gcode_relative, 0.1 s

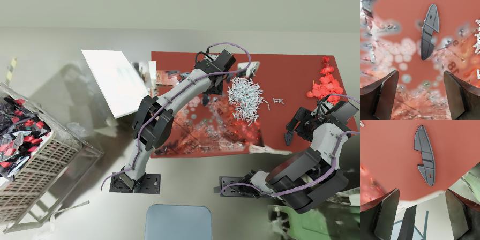R 221 -438 99, 42 -22 -88, -50 -86 -3, 69. L 394 -59 120, 49 -1 -87, -5 -100 -1, 69. Camera -40 32 854, 37 2 -93, 4 -100 -1

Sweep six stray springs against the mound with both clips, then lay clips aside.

T1 G91 G1 X0.7 Y-0.6 Z-0.1 A0.0 B-0.1 C0.0 S70.4
T2 G91 G1 X0.6 Y-0.2 Z-0.4 A0.0 B0.0 C0.0 S69.9
